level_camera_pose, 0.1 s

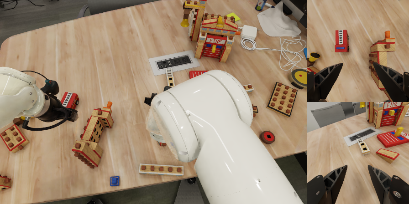R 38 687 432, 2 62 78, 97 17 -17, 51. L -314 600 301, 6 96 26, 97 0 -23, 81. Camera 744, 0 86 51, 100 0 0
R510672358502562578597517483051 L422650325506596526597500477081

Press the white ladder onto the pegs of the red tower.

R517674364500554584600506495049 L422650325506596526597500477082
